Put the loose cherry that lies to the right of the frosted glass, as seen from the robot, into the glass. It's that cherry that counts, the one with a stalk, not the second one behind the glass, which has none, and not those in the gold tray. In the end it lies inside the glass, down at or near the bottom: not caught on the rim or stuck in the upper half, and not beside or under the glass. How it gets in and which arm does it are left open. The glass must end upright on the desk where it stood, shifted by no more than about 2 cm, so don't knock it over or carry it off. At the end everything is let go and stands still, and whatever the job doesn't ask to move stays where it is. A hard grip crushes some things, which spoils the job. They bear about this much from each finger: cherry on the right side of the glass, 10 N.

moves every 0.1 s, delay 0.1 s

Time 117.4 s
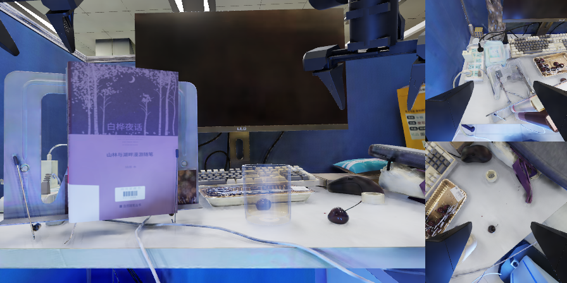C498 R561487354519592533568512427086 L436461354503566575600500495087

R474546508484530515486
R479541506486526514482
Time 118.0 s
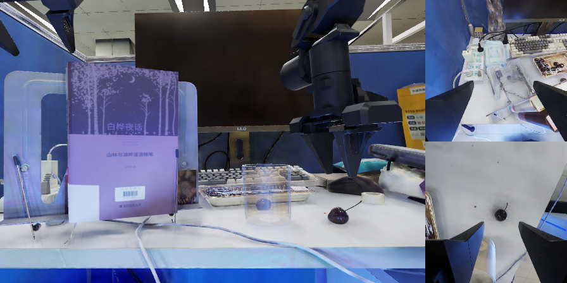C498 R549512357505600500521499402042 L436461354503566575600500495087

R499510501497506504507
R500504501499503502500
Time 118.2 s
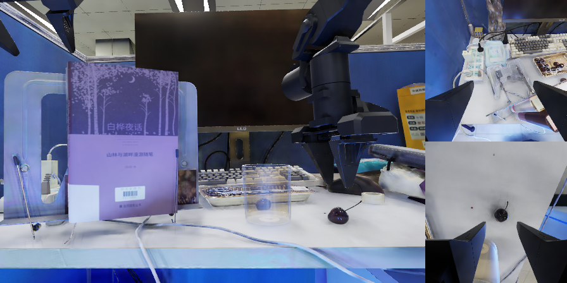C498 R549515357502600497515496401043 L436461354503566575600500495087

hold
hold
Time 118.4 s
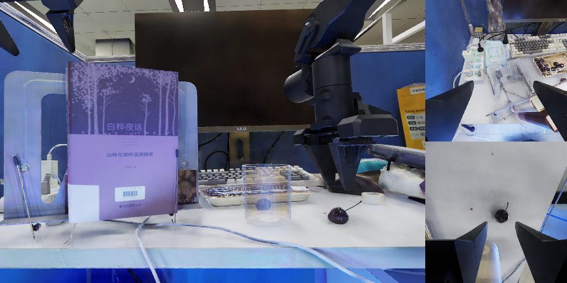C498 R549515357501600496514496401040 L436461354503566575600500495087

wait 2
R499504500
R498510498
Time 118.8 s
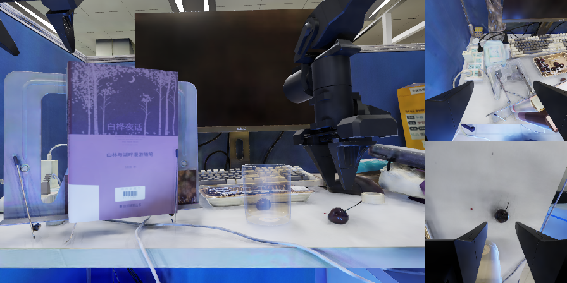C498 R549516357501600496514496401040 L436461354503566575600500495087

R498519497
R498525497
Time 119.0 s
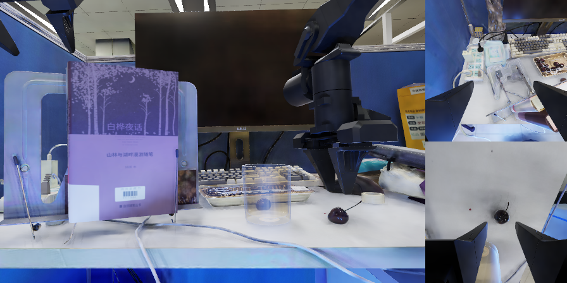C498 R549518357501600496514496401040 L436461354503566575600500495087

R498523498
R499519498
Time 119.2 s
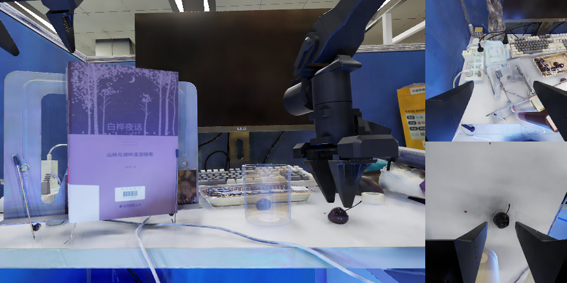C498 R548523356501600496514496401040 L436461354503566575600500495087

R500513500500500500495
R500508499500500500495
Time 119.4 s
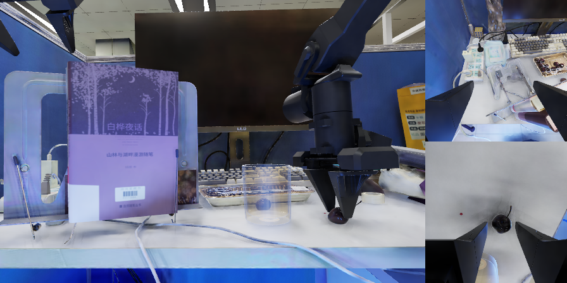C498 R548526356501600496514496401040 L436461354503566575600500495087

R499503500500500500484
R500501500500500500491
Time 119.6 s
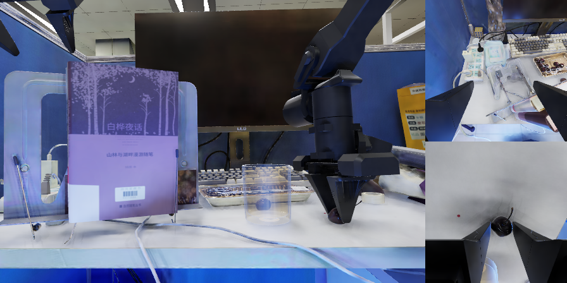C498 R548527356501600496514496401030 L436461354503566575600500495087

R500500500500500500495
hold
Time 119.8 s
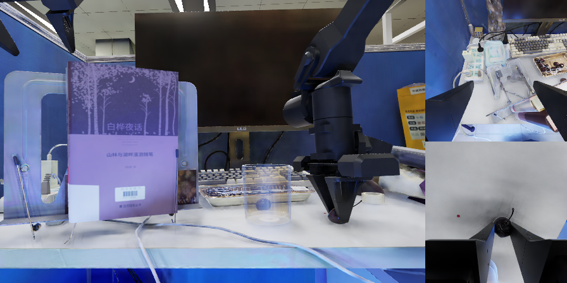C498 R548528356501600496514496401021 L436461354503566575600500495087

hold
hold
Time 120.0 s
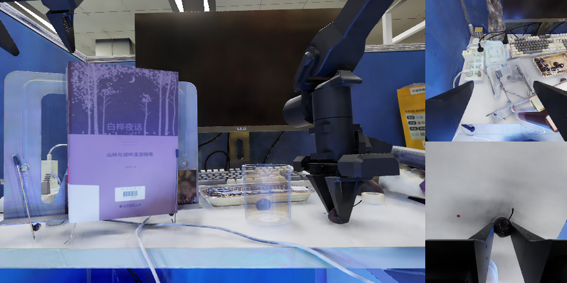C498 R548528356501600496514496401022 L436461354503566575600500495087

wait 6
R499494500
R500488500
R498473501502500501500
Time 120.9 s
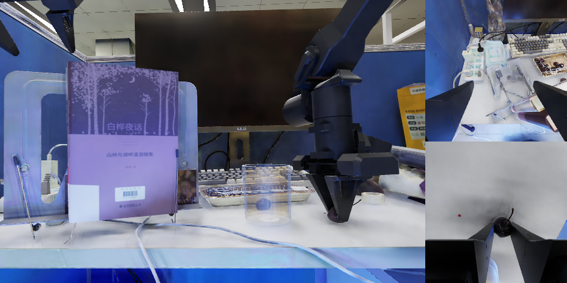C498 R548526356501600497513496401022 L436461354503566575600500495087

R496461501503500501500
R487450505505500502500
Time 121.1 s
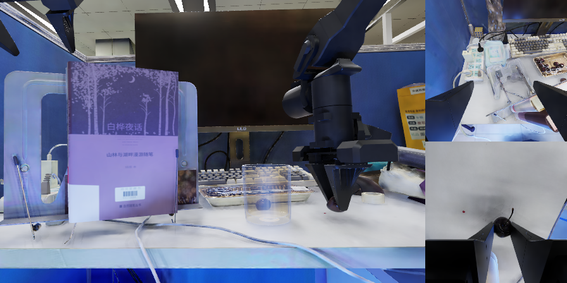C498 R548521356501600498513498401022 L436461354503566575600500495087

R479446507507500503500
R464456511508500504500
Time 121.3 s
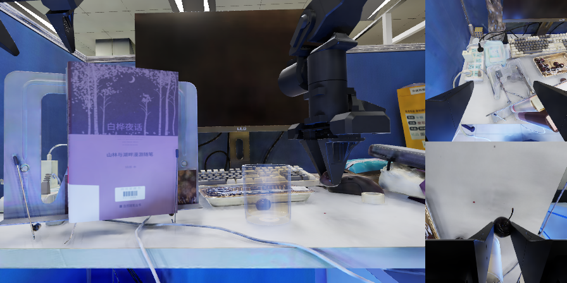C498 R545511357499600501513501401022 L436461354503566575600500495087

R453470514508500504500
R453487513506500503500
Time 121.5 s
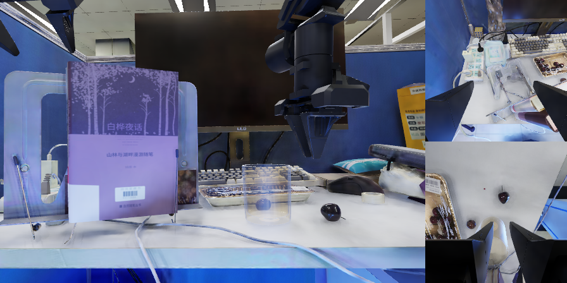C498 R537502360497600507513507401023 L436461354503566575600500495087

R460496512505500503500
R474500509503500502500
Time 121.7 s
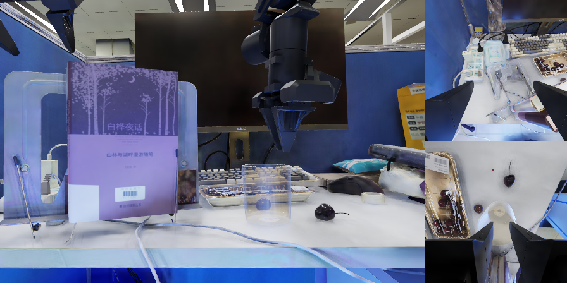C498 R527501362494599511513511402023 L436461354503566575600500495087

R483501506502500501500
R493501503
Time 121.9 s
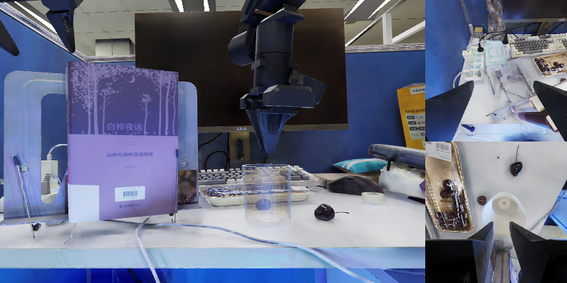C498 R522501364493599512513513402023 L436461354503566575600500495087

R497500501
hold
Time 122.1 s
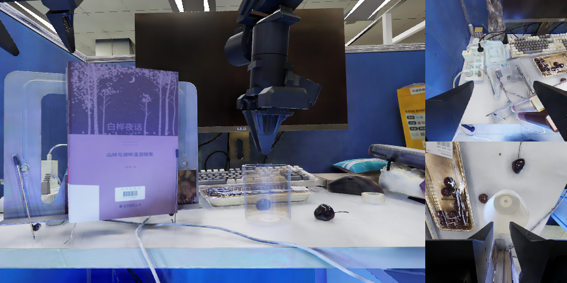C498 R521501364493599513513514402023 L436461354503566575600500495087

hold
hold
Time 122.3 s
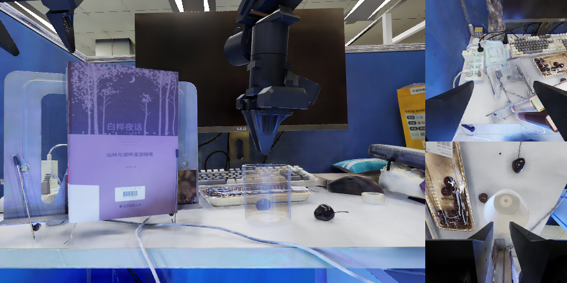C498 R521501364493599513513514402023 L436461354503566575600500495087

hold
R509499500499500503519
R516499498498499505519
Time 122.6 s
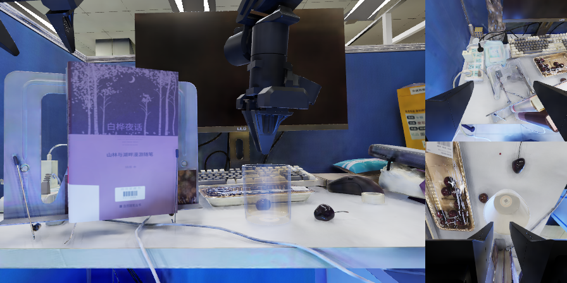C498 R522501364493599513513514402028 L436461354503566575600500495087

R534501498494499511510
R546501497492498515500
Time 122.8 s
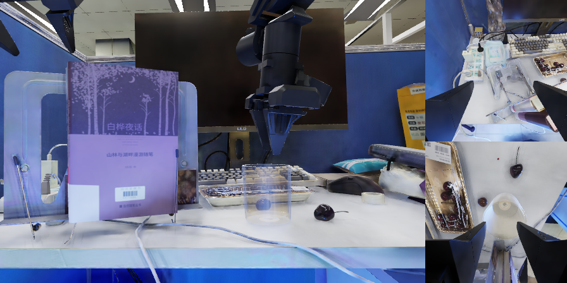C498 R526501364488599511512512401043 L436461354503566575600500495087

R553512496490498519500
R551521495490498519500
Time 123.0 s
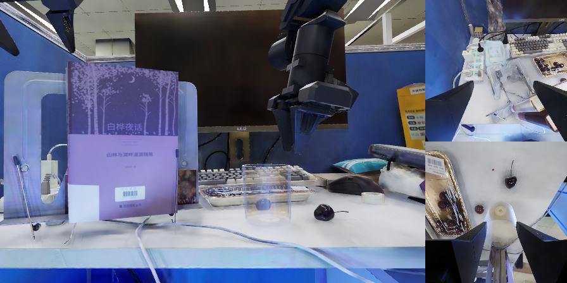C498 R536502363476597504511507401042 L436461354503566575600500495087

R535532496491498517500
R515521498495499510500
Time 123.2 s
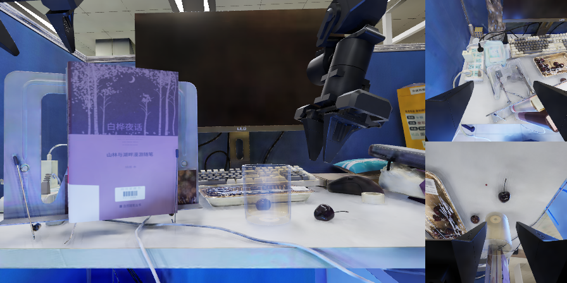C498 R546507362464593497512502401042 L436461354503566575600500495087

R502508499498499503500
hold
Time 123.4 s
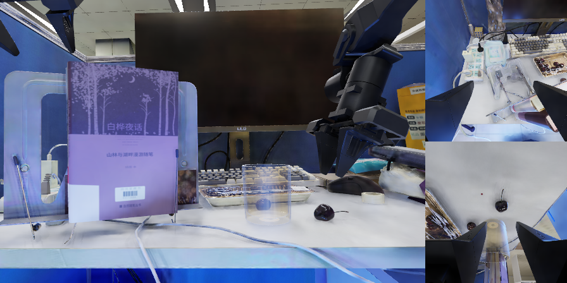C498 R548511362459591494512499401042 L436461354503566575600500495087

hold
hold
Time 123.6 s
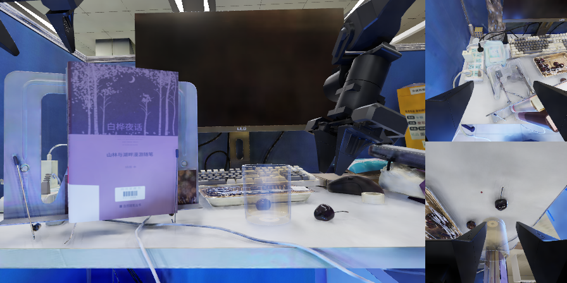C498 R548510362458591494513499401042 L436461354504566575600500495087

hold
R500506500
R500511499
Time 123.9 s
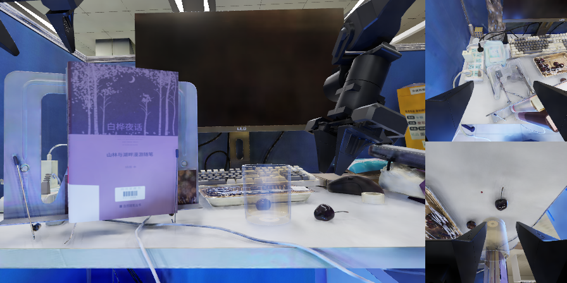C498 R548510362458591494513499401042 L436461354504566575600500495087

R499521499498499500500
R498528499
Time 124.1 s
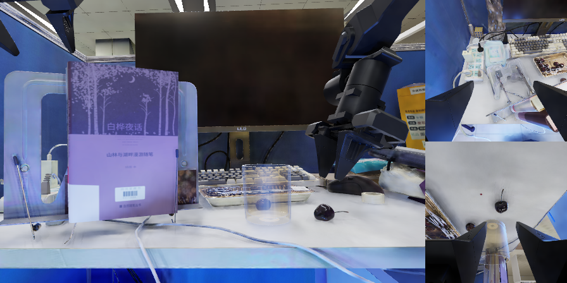C498 R548513362458591494513499401042 L436461354504566575600500495087

R495529499
R492527498499500499500
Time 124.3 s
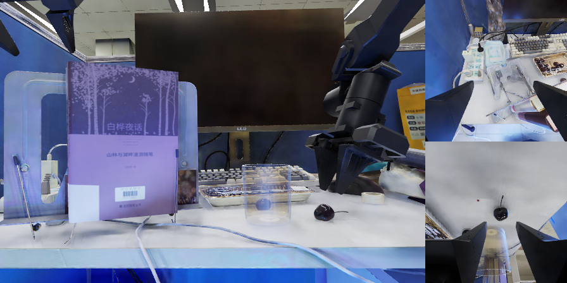C498 R547519361459591492513497401042 L436461354504566575600500495087

R492521499
R493517499
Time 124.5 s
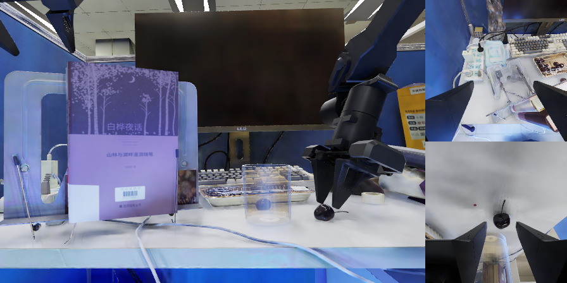C498 R545524361459591492514497401042 L436461354504566575600500495087

R495510499500500500493
R497507499499500500493
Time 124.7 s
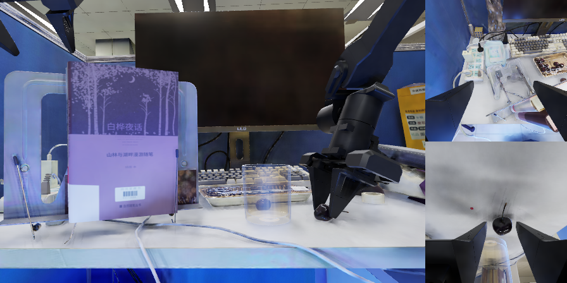C498 R544527361459591492514497401040 L436461354504566575600500495087

R499503500499500500485
R500500500500500500489
